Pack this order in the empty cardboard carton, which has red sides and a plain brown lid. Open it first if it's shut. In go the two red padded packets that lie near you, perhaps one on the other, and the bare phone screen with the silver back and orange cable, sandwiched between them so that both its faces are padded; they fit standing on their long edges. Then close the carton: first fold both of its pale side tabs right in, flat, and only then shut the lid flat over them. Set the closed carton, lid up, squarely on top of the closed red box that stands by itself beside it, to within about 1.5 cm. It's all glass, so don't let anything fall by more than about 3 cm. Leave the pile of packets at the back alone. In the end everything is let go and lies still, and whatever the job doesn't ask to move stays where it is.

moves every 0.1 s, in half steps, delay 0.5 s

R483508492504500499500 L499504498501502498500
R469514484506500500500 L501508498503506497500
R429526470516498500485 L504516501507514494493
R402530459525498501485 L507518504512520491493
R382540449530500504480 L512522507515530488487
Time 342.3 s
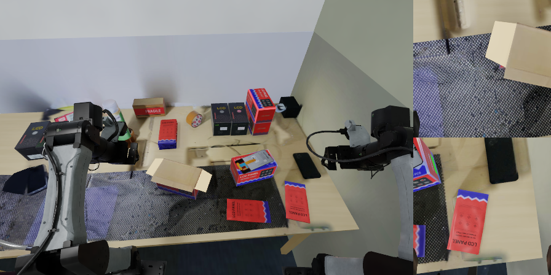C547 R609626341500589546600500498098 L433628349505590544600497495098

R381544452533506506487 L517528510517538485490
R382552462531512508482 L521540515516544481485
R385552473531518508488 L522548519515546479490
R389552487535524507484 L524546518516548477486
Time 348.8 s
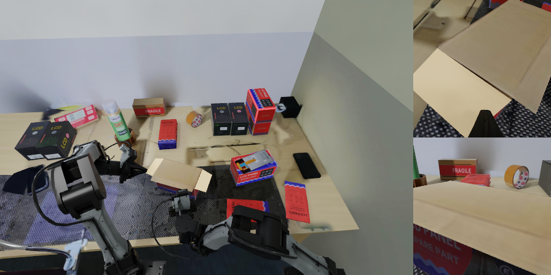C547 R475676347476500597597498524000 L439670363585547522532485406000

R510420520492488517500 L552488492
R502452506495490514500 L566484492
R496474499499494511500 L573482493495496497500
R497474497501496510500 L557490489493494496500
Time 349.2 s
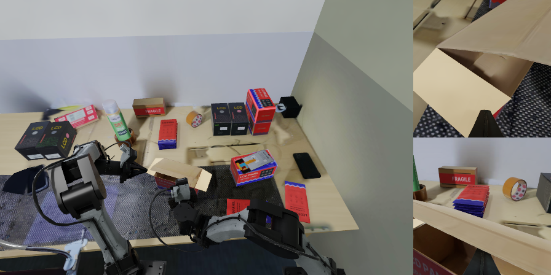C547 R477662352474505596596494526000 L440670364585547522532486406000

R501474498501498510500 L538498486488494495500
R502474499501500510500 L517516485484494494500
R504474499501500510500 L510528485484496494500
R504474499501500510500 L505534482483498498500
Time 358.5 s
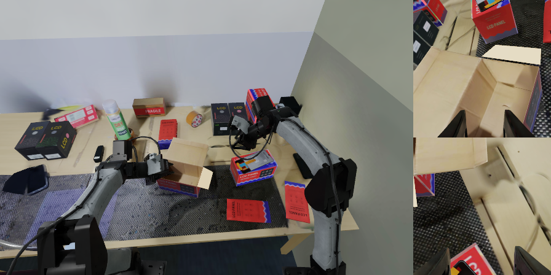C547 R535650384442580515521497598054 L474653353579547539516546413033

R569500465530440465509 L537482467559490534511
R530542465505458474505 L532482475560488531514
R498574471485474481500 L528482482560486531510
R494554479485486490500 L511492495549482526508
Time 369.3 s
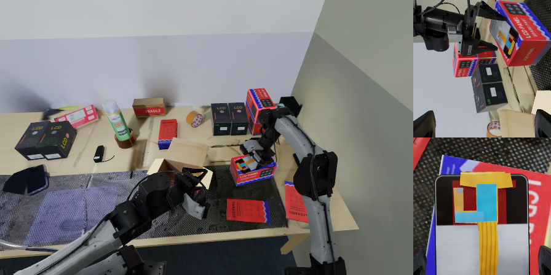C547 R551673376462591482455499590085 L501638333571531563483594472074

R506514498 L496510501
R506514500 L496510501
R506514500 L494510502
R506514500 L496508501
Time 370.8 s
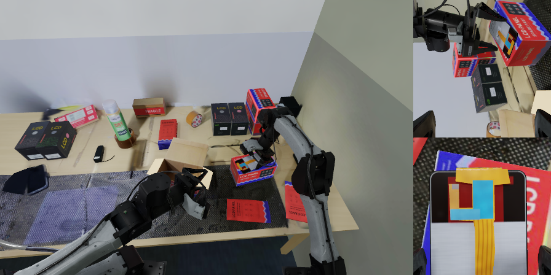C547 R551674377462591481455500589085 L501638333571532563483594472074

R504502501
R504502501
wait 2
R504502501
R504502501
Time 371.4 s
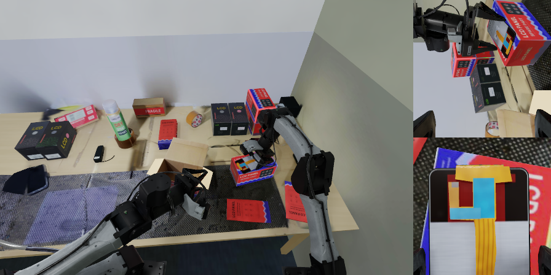C547 R552674377462590481455500589085 L501639333570532563482594471074

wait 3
R501506504
R500512506
R501508504
R501506502
R501506502500500500477
R501506502500500500477
R501508502499500498488
R501508502499500498489
R501508502499500498489
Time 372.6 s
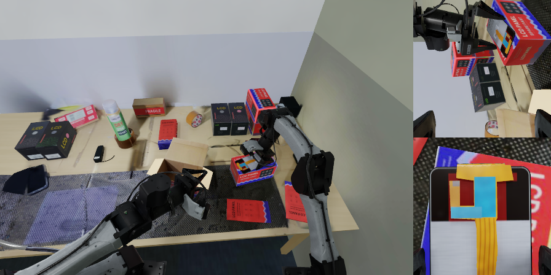C547 R552675377462590480455501589085 L501639333570532563482594471074

R501508504499500498489
R500474500506502500490
R501442496513504501490
R488428470509506502490
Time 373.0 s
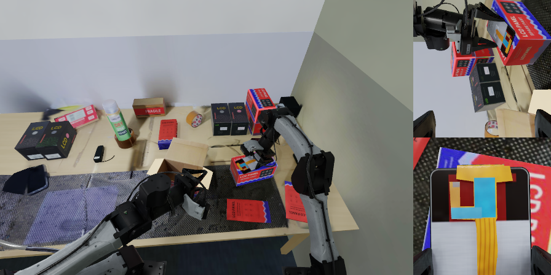C547 R552674376461590479455501589074 L501639333570532563482594471074

R474414443505506505490
R464420400504522505490
R452436370506538507490
R449474350502550506490
R455506351499556502490
R463554365492556502490
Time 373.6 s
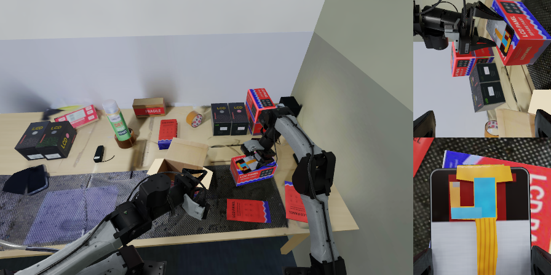C547 R553671373461590479457502590074 L501639333570532563482594471074

R471586379488554501490
R477602392488552501490
R479602400490550501490
R489584428489538499490
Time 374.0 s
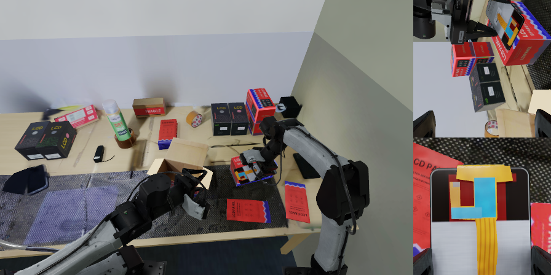C547 R546668353457590493473495596074 L501639333570532563482594471074

R499570457486526495490
R500540485493518498490
R496526493498510499490
R495508495
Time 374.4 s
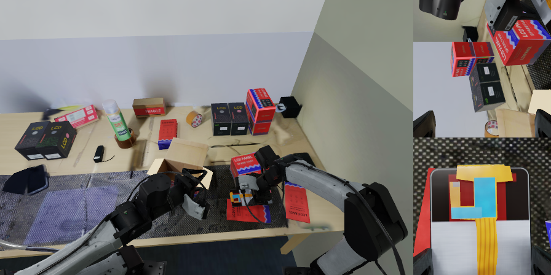C547 R541687336456590500494497600074 L501639333570532563482594471074

R492498502
R492496500
R492494500
R492494500
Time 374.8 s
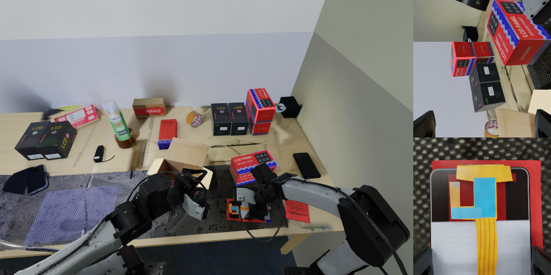C547 R542696332458591500505502600074 L501639333570532563482594471074

R492494500
R492494500
R492494500
R492494500
R492494500
R494494502
R496494501
R496494501
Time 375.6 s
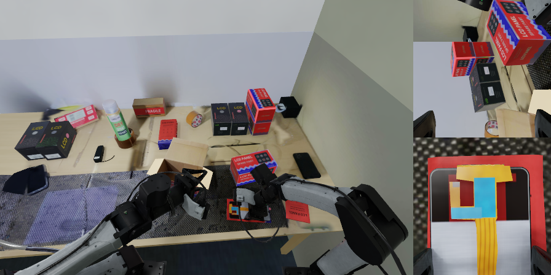C547 R542696332458591500506503600074 L501639333570532563482594471074

R497494503
R496494501
R499494502
R499494502
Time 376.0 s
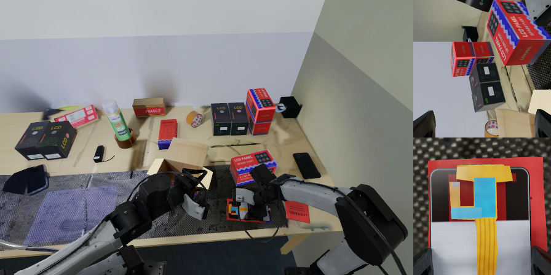C547 R541696332458591500507503600074 L501639333570532563482594471074

R497494503
R496494501
R497494503
R499494502
R499494502
R499494502
R497494503
R497494503
R496494501
R497494503
R499494502505498503525
R499494502505498503525
R498494501502498501517
R499494498
R499494498
R500494500
R494472508507498504500
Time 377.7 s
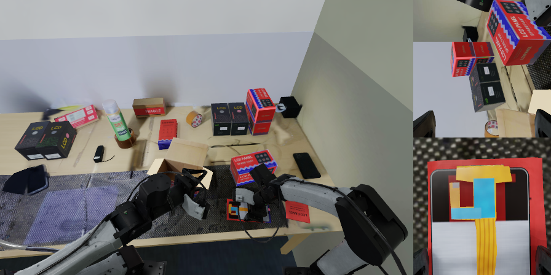C547 R541696332458591501507502600097 L501639333570532563482594471074

R488448518514496506500
R506424523512510507500
R524408527508522508500
R556436516502542506500
R579468507497558505500
R591486500490568503500
R595494497488572503500
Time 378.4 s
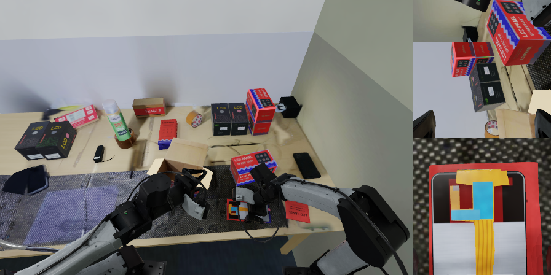C547 R541692332457590503507500600097 L501639333570532563482594471074

R592490502490572503500
R592488502490572503500
R592488502489574505500
R594490501491574505500
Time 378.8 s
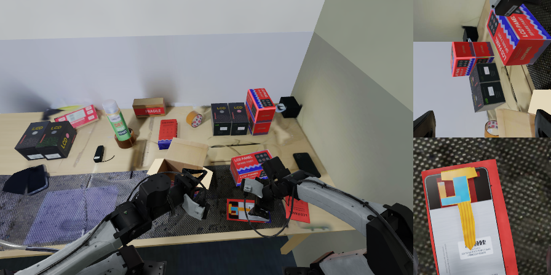C547 R550683335456589514530500595097 L501639333570532563482594471074

R591478508495574505500
R590464517500572506500
R591466514498572507500
R593468514498572507500
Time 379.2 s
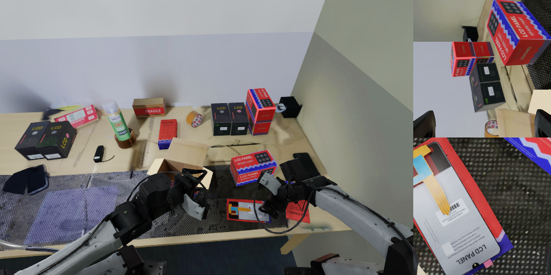C547 R562680336460588526559503581097 L501639333570532563482594471074

R591466514500574506500
R591464514502574506500
R592470512497574505500
R594478510493572504500
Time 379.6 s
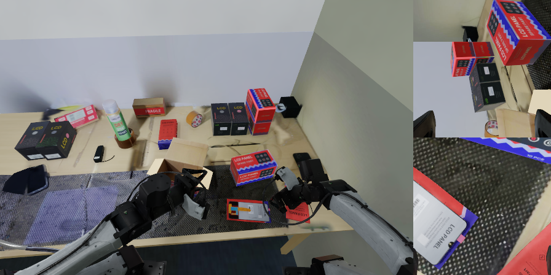C547 R577676338471588538587507550097 L501639333570532563482594471074

R587504514493568504500
R579530518492562502500
R549540520496540501500
R525546516498522499500
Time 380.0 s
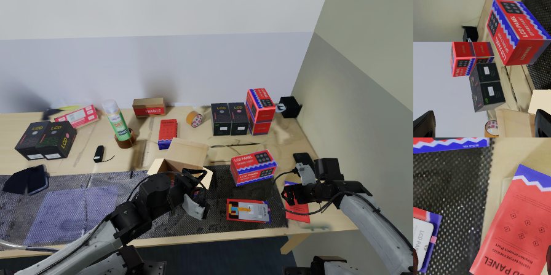C547 R590672340483588545598511515097 L501639333570532563482594471074

R511538501496512499500
R509530489492508500500
R507518488494506500500
R508514490
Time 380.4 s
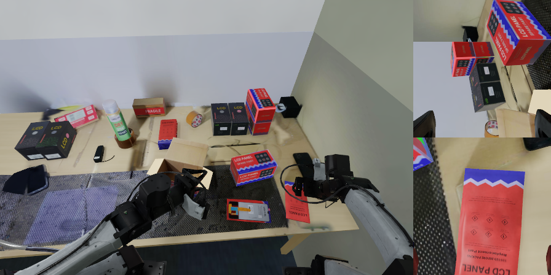C547 R601674344495589546598513485097 L501639333570532563482594471074

R508514490
R508514490
R508514490
R508514490
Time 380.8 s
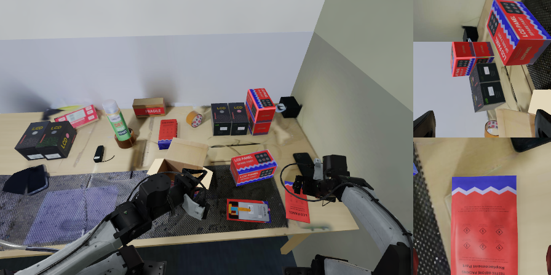C547 R602677345497589546597513481097 L501639333570532563482594471074

R508512490
R505508495
R503504497
R503502497
R501502498
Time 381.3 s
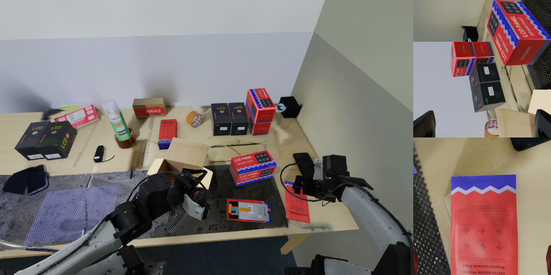C547 R602677345497589545597513481097 L501639333570532563482594471074

R501502498
R503502497
R503502497
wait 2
R501502498
hold
R502510501499498498500
R504520505
R503542520
R504558530500500500500
R503572532
R500574531
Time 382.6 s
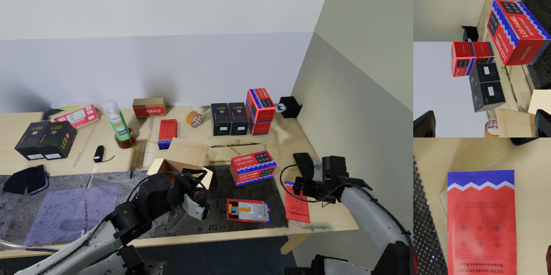C547 R602679344497590544597513480097 L501639333570532563482594471074

R499562525
R497548519
R492532515498500499500
R485524512498500494500
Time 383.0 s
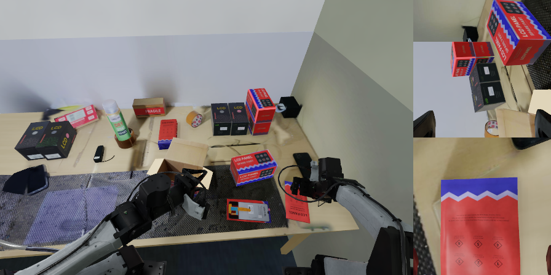C547 R603687349498589545597512480097 L501639333570532563482594471074

R486518508498500486500
R489516505496500478500
R496518499495502483500
R498516499495502489500
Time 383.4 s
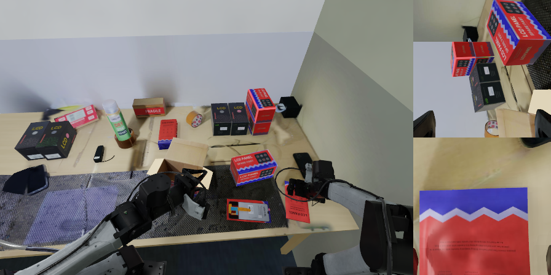C547 R604697353498590543597512479097 L501639333570532563482594471074

R497524488493500496500
R494532477488500501500
R494532477488500501500
R492530477488500501500
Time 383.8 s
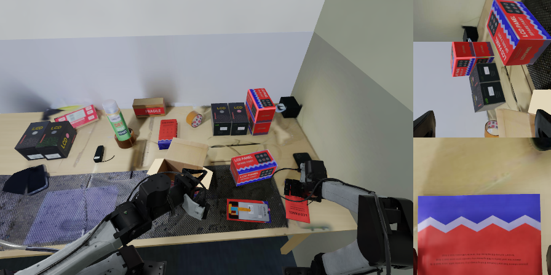C547 R603698354505590543598505479097 L501639333570532563482594471074

R492530477488500501500
R492530479488500501500
R494530477488500501500
R492530479488500501500
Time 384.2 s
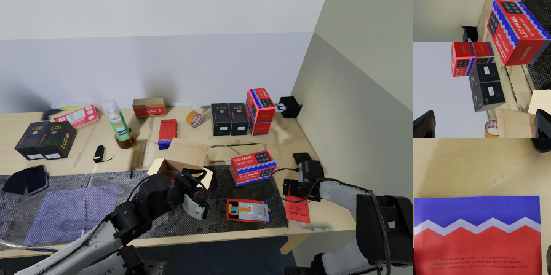C547 R603699354508590543598502479097 L501639333570532563482594471074

R492530477488500501500
R492530479488500501500
R492530479488500501477
R492530477488500501477
R492530477488498501488
R492530477488498501490
R492530477488498501490
R492530477488498501490
R493490498498498501490
R495450520510498499490
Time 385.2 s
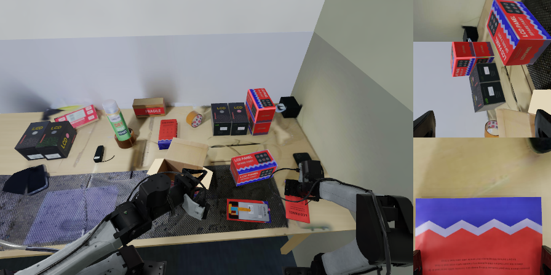C547 R603699355508590543598502478085 L501639333570532563482594471074

R476430517511482501490
R456412514513466503490
R433430504511444503490
R416460488509428504490
R407476478505420503490
R404484468503416503490
R405482470505416503490
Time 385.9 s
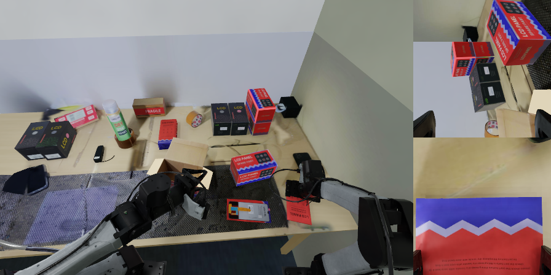C547 R602695352507591540598501481085 L501639333570532563482594471074

R405478472507414504490
R404466481511414503490
R402454490514414505490
R401462488512414505490
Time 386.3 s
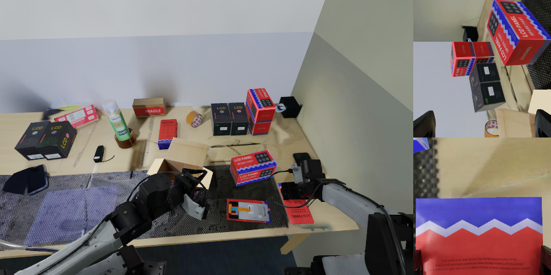C547 R591691349493591541599501515085 L501639333570532563482594471074

R400466490510416508490
R401470486510416508490
R402472481508416506490
R402466481508416508490
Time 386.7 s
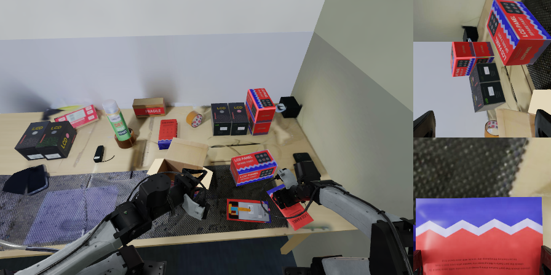C547 R578691343477591534586502552085 L501639333570532563482594471074

R402464483511416509490
R399470480511418511490
R396474477509418510490
R397490487508438508490
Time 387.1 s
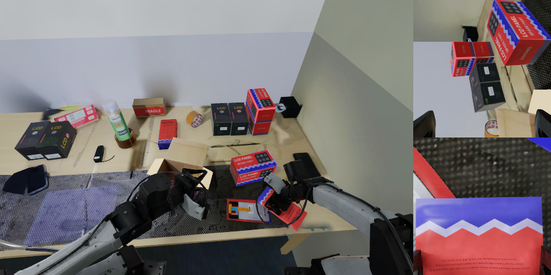C547 R566690339466591522559503581085 L501639333570532563482594471074

R401504500508458508490
R421506505506478509490
R439500506505488509490
R462492506502496508490
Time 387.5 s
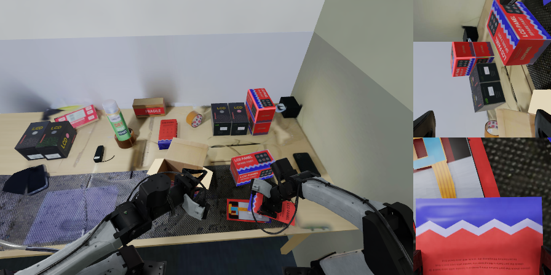C547 R555688335460591509528503596085 L501639333570532563482594471074

R476492502502498506490
R480490503502498506490
R480488503502496506490
R482488503502496506490
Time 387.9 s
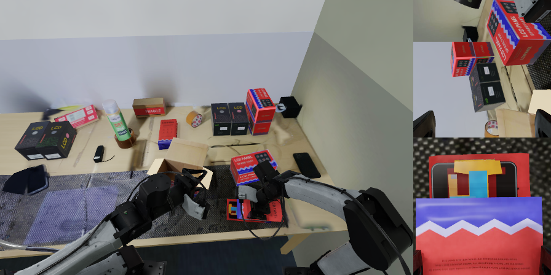C547 R542693332459591501506502600085 L501639333570532563482594471074

R483488505502496506490
R483488505502496506490
R483488505502496506490
R483488505502496506490
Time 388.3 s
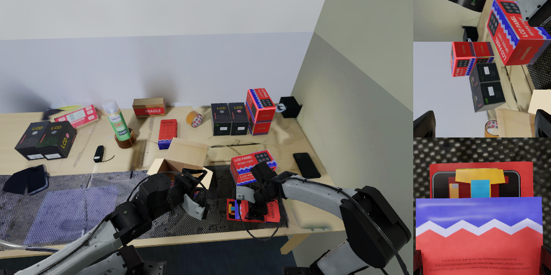C547 R542693332459591501507502600085 L501639333570532563482594471074

R483488505502496506490
R483486505502496506490
R483486505504498505490
R486490502502498506490
R490492501
R492492502
R492492502
R492492502
R492492502
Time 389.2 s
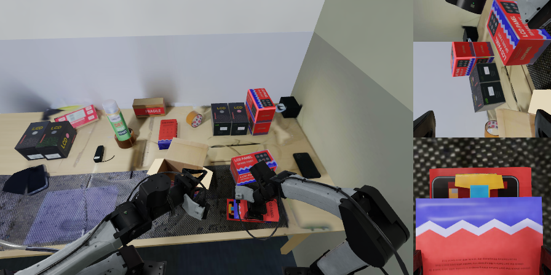C547 R540693333458591501505502600085 L501639333570532563482594471074

R492492502
R492492502
R495494504
R497494503
R497494503
R497494503
R497494503
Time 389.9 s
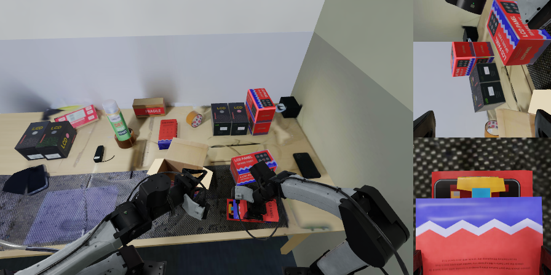C547 R540692332457590500505502600085 L501639333570532563482594471074

R497494503
R497494503
R499496502
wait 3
R496500501
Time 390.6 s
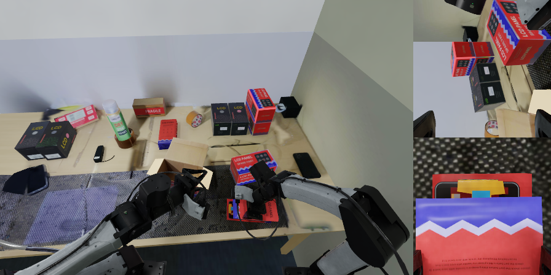C547 R540692333457590501505502600085 L501639333570532563482594471074

R494504500
R485512500501500498490
R479518498
R479526498498502494490
R484530500498504492490
R500534494495504491490
R515540486492504488490
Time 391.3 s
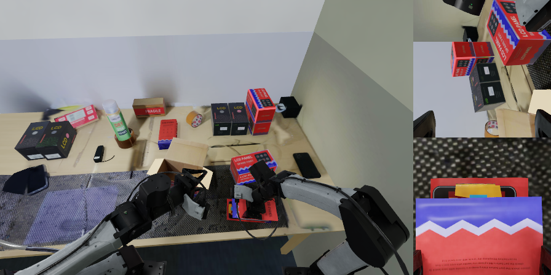C547 R538692333456590502505500600085 L501639333570532563482594471074

R513524494498504492490
R505510505503504495490
R507510502500502494490
R510510499500502494490
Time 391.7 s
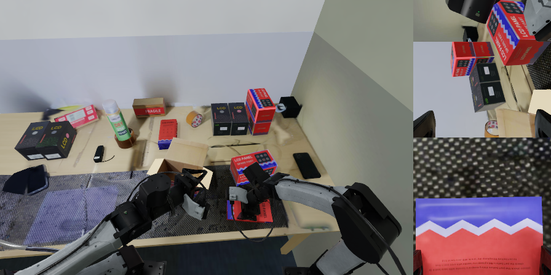C547 R534694333455589501504501600085 L501639333570532563482594471074

R510510499500502494514
R510510499500502494514
R510512499500502494510
R510510499500502494500
